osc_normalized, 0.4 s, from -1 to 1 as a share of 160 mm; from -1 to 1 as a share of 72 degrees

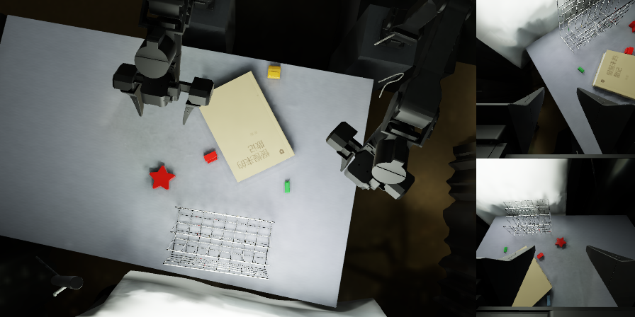R 352 -245 267, 74 2 -68, 0 -100 -2, 85. L 395 174 206, 51 -14 -85, -49 -86 -16, 53. Camera 460 -75 1239, -5 0 -100, -20 98 1

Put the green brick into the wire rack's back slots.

[0.000, 0.000, 0.000, 0.000, 0.000, 0.000, -0.98, 0.180, -0.351, -0.379, 0.125, 0.201, -0.367, -0.24]
